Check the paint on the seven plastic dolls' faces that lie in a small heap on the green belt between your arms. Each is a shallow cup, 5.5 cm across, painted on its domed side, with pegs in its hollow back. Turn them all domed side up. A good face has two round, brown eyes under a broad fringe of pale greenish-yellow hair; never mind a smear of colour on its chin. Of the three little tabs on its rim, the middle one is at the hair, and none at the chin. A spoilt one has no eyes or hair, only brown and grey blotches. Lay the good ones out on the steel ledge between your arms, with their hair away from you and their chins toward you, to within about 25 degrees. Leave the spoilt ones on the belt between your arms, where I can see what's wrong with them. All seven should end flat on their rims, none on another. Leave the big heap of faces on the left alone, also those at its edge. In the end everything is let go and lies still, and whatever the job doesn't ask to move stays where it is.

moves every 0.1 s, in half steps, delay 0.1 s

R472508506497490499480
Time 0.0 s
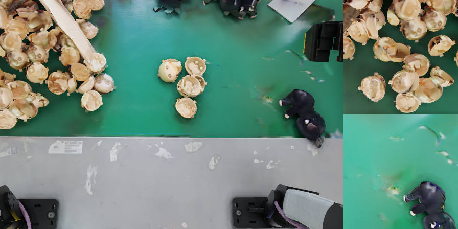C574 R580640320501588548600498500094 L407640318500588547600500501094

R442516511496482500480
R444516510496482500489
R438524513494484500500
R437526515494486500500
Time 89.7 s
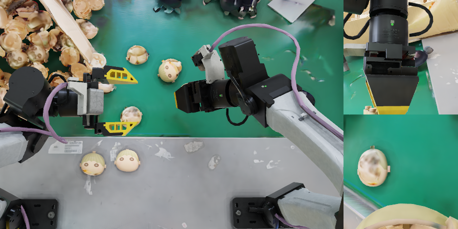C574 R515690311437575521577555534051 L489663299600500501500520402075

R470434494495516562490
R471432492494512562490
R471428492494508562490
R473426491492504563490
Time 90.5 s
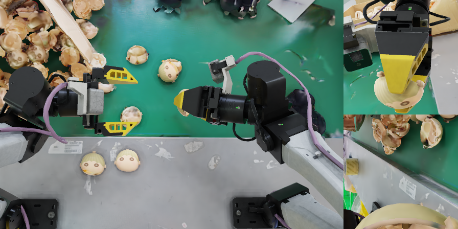C574 R510678304410536522540591512051 L489663299600500501500520402075

R482434492500484540490
R486438492501484536490
R489450489498482535490
R493464492499486526490
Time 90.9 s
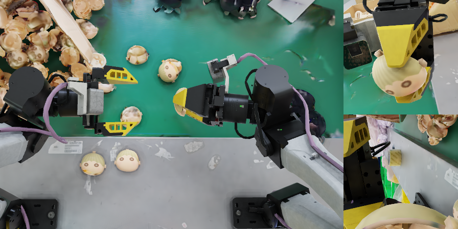C574 R508671301403519516521598508051 L489663299600500501500520402075

R493464494501486521490
R493462494504486518490
R495466493503484518490
R495470493502484516490
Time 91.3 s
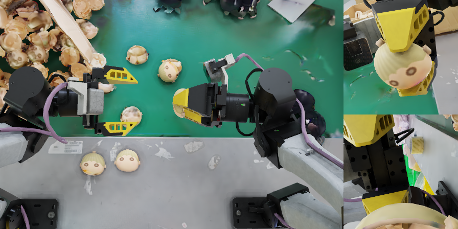C574 R507667300401510509510599505051 L489663299600500501500520402075

R496474491500484517490
R497476493503488514490
R499480496506492511490
R500484500509496507490
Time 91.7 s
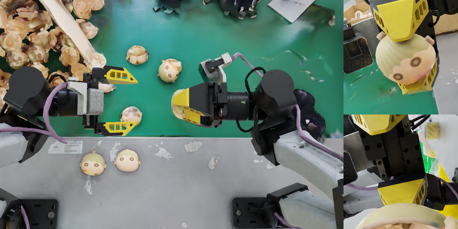C574 R506665298400504502504600501051 L489663299600500501500520402075

R499488503508498505490
R500494504508500503490
R500498506505500502490
R500498506
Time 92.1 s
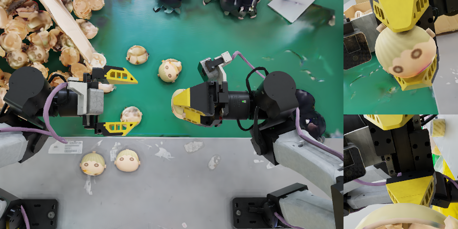C574 R506664298400502501502600503051 L489663299600500501500520402075

R501498504
hold
hold
hold
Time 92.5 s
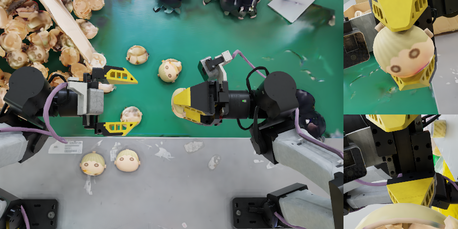C574 R506663298400501501501600505051 L489663299600500501500520402075

hold
hold
L530500499497500499505
L559500499497500497505
L560498501
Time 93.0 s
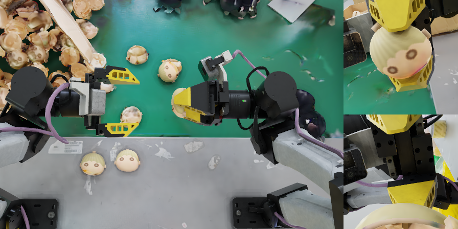C574 R506663298400501501501600505051 L492663298600501498498518402078

L563492508498494494500
L567486513499492492500
L557486515499492492500
L552486513502492493500
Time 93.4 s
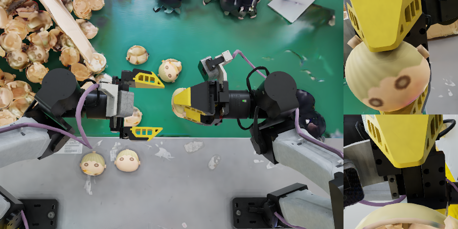C574 R506663298400501501501600505051 L503665297600501496496515401079

L544484513502490493500
L539482513504492494500
L531488510502494495500
L516492509503494497500
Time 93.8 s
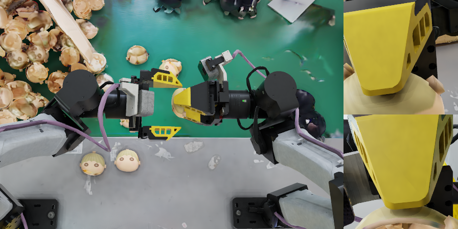C574 R506663298400501501501600505051 L511664297600499497497515401079

L508494510501494497500
L503494507503494497500
L500494506
L500494504
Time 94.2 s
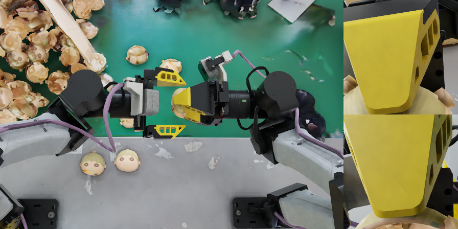C574 R506663298400501501501600504051 L512663298600499499499515401079

L497496503
L497496503501498497492
L498496501501500497492
L498498501501500497463
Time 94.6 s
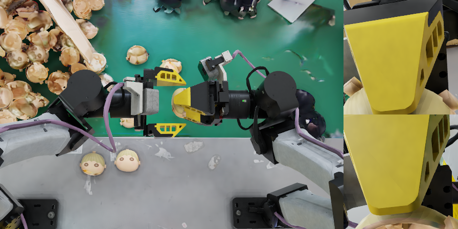C574 R506664298400501501501600504051 L512663298600499500500516401074

L498498501501500497468
L498500501500500500483
L497500499500500500487
R503498501502500499520 L493506494492494514487
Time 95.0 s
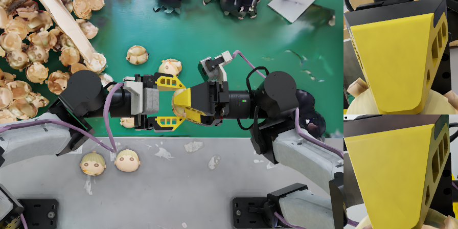C574 R506664298400501500501600504051 L513663299600498500501516401053

R507498502502500499520 L488512490486486525487
R526498501502500499514 L483524483480480537490
R545496500 L483538477478478543490
R548500501511510496500 L483562478474476550490
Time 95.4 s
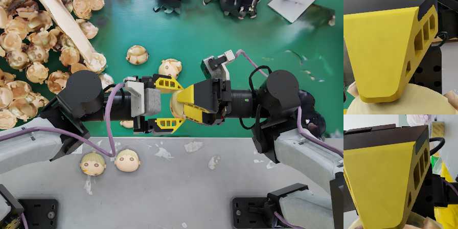C574 R509664299400501502501600505069 L512662297600506505505511401053

R540512500515518490500 L482574481471474554490
R531522497522524483500 L481574484472472556490
R530538506519530478500 L481562484476472554490
R530552517517532470500 L479554484477472552490
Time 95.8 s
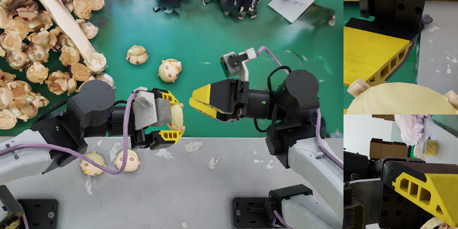C574 R515661300401503512505598518069 L511670292595530513514500401053

R531560520514532465500 L477552483474470550490
R532558522514530458500 L474554482474470550490
R533546524518528457500 L474552482474470550490
R533540524518522452500 L474550482474470550490
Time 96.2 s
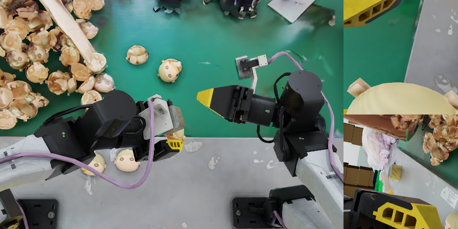C574 R520666303405516528524593527069 L510677288583552518525493403053

R533542524518520451500 L474552482475468552490
R534544521514514448500 L471560481473468553490
R535544519514512448500 L466562479474470555490
R537542518514506446500 L464560479473470553490
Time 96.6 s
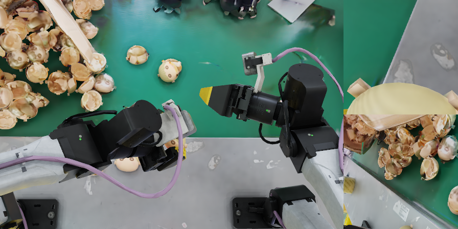C574 R524670308414533539547582533069 L510683285568571520538489408053

R537544518511504445500 L464556479475470552490
R537544518509500443500 L466554477475470552490
R536544516507496444500 L465554475475472552490
R535542513504492443500 L463552475476472554490
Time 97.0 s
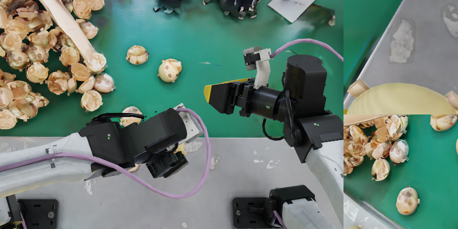C574 R529674312426550544566564538069 L509690282548586517552488415053

R535540513504488443500 L461552476476472554490
R536540510502486444500 L461550476476472554490
R533540509500482444500 L459550475476472554490
R530538506497480448500 L457546478476474554490
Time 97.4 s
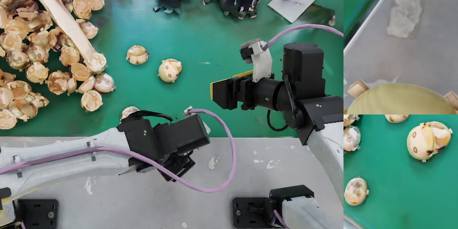C574 R535678316440567544579543543069 L509698279526596510564491424053

R527534503498480454500 L456540480477476552490
R521528499496482461500 L457530482480482544490
R518524496495484470500 L457524482485488534490
R513520495495484474500 L459518483490492523490
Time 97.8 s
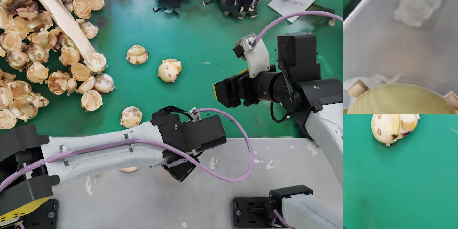C574 R539681318452578540583525551069 L509704278508600504573496432053

R511518496494486479500 L463516486492496518490
R509518496495488481500 L468518489495498515490
R507516497493488481500 L470524488495498515490
R505514496494490483500 L467528487493500515490
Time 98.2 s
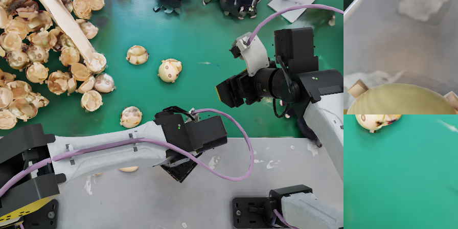C574 R541683319458583537582516555069 L508706278506600502574497433053

R502512495494492489500 L466524489493500515490
R499510492493496494500 L468518489495500515490
R496508491492498497500 L470514488495500515490
R496508491493498498500 L468514489495500515490
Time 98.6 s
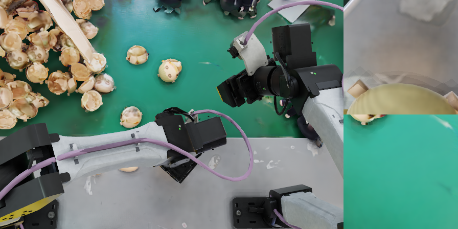C574 R542684319462585536581512558069 L508707278505600502575498433053

R495506491493498498500 L468512489495500515490
R495506491494498500500 L470512490496500512490
R495506493 L478508491495500510490
R496504495 L483504496497500508490
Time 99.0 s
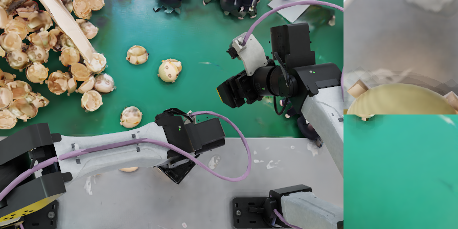C574 R542684319462586534580513558069 L505709277502600501575499433053

R497502497 L492500497
L497498497
hold
L503496501
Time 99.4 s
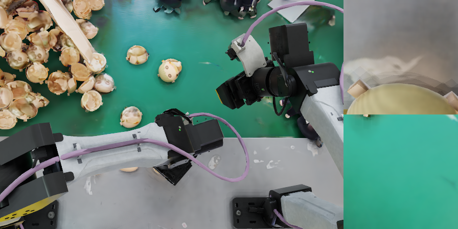C574 R542685318462587533580513559069 L504709276499600500575501433053

L503496501
L504496500
L504496500
L504498500
L503496503
L503498503
L505498502
L504498500
L504498500
L503498501
L503498503
L503498501
L504498500
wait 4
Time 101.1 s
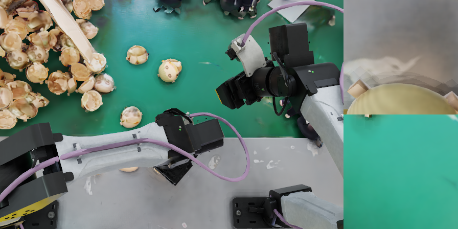C574 R542685318462586532580513559069 L504709276499600499575500433053

hold
R491496504503486492505 L500508500
R481496507503472486505 L500514500
R471498509506458481500 L500518500
R472506506505452474500 L496520500
R477512502507450472500 L493518498
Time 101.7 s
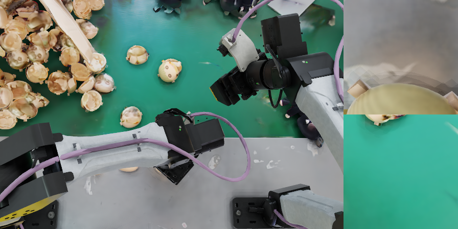C574 R537683321460587530572510568074 L505709277501600500575499433053

R481514501506450470500 L490518497
R481516501506448470500 L488514496500500504517
R481516501506448470500 L488508496500500504517
R483518500506448470500 L488492496500500504513
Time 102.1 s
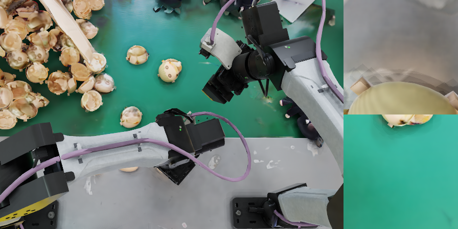C574 R532684323463590523554500584074 L506709277501600500575499433062

R483518500505448468500 L486476497
R485518499505448468500 L486460497
R485518501505446468500 L491444499
R487518499505446468500 L479424501
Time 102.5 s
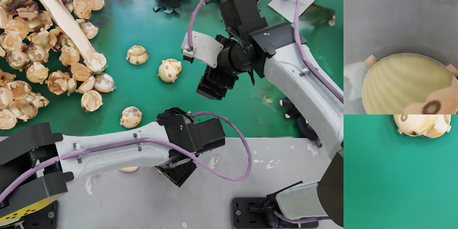C574 R526685325468593518531492595074 L505708277499600500575500433068

R487518499505446468500 L465410503
R490518497504452471500 L438412506
R494518496503456473500 L420424513
R499518496503460473500 L406440518
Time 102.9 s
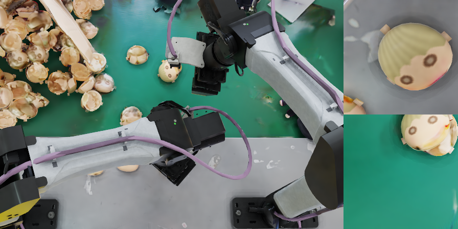C574 R522687327474595515507486599074 L502696277502600500575499434068

R496516495501462474500 L394462514498502507500
R496516495501462474500 L390474509497504508500
R496516495501462474500 L392478509498504507500
R498518494501462474500 L395480510498504505500
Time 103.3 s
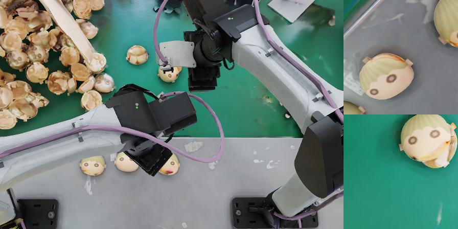C574 R518688329479597514488483598074 L488689281502600501576499435068

R498518494501462474500 L397482511500504504500
R498518494501464474500 L397486511498506505500
R498518494501464474500 L397490509498506505500
R499518496501464474500 L396492507498508505500
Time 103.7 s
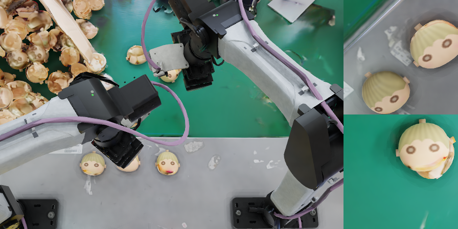C574 R515689330484598514471482594074 L474685284502600501577499436068

R500518496501462474500 L396494507498508505500
R500518496500462472500 L398496507497508503500
R500518496498462473500 L398498507497508503500
R499518496498462473500 L399500504497510503500
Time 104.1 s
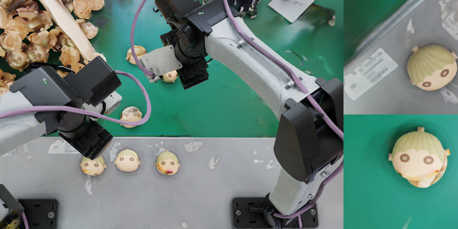C574 R512690331489598514455482587074 L459683288501600501578500437068

R500518494498462473500 L400502501497512503500
R502520493500462472500 L402502501497512503500
R503518492500462472500 L404504500497512503500
R510516492499472475500 L434506495497514503500
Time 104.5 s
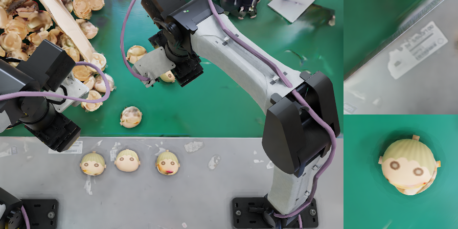C574 R508691333494599515440484578074 L444683291501600502578500438068

R510516492498474477500 L444506493497514503500
R512516493498476477500 L448508492495514504500
R510516492498476477500 L442508494497508503500
R509516490496478478500 L448508492497508503500
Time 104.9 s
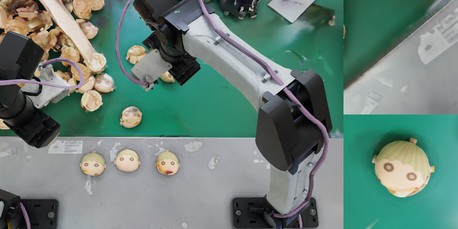C574 R506692334497599517431486571074 L435682293501600502577500436068

R511516489497480480500 L458506490497510503500
R513514489497484480500 L466506489496508501500
R515514488496486482500 L470506490496508501500
R517512489496488482500 L479506489496506501500
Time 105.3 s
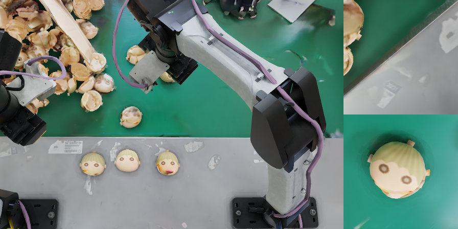C574 R505693334499598517425488565074 L428682294501600501576500435068

R514516491497484480500 L487506488496506501500
R512520491498478477500 L492506486
R508524493497472475500 L494506485
R508524493497472475500 L494506485
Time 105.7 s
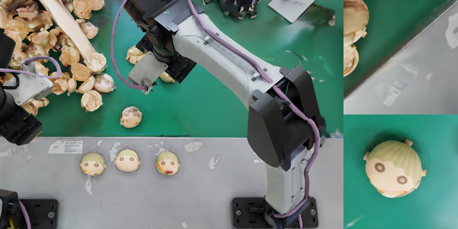C574 R504694335501598518421490561074 L427682294501600501575500434068

R512518493499478479500 L494506485
R516512492497486482500 L493506488
R518510491496490484500 L495504491
R517510489497492486500 L498502494
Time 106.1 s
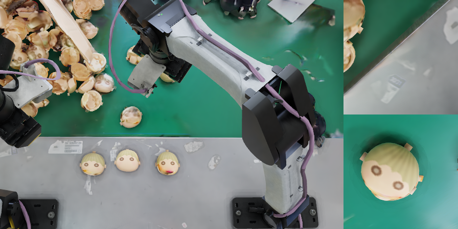C574 R503695335503598519416492554074 L427683293500600500574500433068

R519510488497494486500
R519512488497494486500
R518512487495496487500
R515512488494498489500
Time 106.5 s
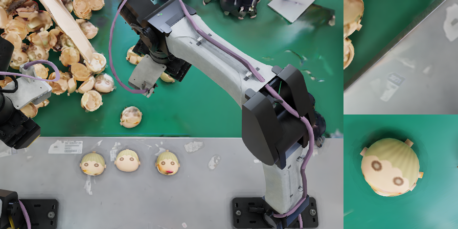C574 R504695335505598520415494552074 L426683292500600500574500433068

R511512489495498493500
R508508493
R503502497
hold
